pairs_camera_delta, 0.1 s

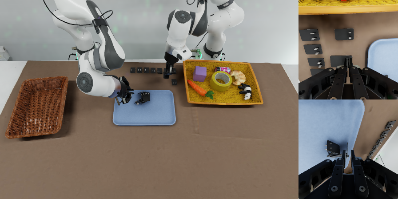R -91 -39 998, 39 7 92, -16 -98 14, 14. L 99 -137 1079, -12 60 79, -3 79 -61, 5. Camera 868, 2 -58 -81

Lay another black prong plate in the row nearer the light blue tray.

R: position x=+6 y=+4 z=-4 rotation rx=+1.3 ry=+0.7 rz=+0.0 grip=+1 | L: position x=+10 y=+10 z=+7 rotation rx=-2.3 ry=+0.5 rz=-3.9 grip=-5
